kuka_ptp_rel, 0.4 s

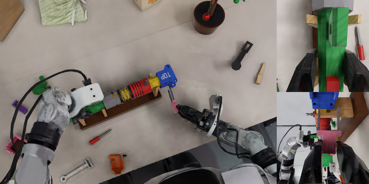R joints 19 -40 7 -7 112 37 25, 228 -114 80, 73 68 -1, -1 -1 -100, 18. L joints -82 61 -88 13 -39 27 -61, 314 130 85, 2 -33 -95, -100 -7 0, 30. Camera 66 65 940, 28 -10 -96, -33 -94 0

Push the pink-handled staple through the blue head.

R: PTP_REL {A1 -0.14, A2 0.21, A3 -0.07, A4 0.17, A5 -0.15, A6 0.11, A7 0.00}
R: GRIP(0.0)
L: GRIP(0.0)
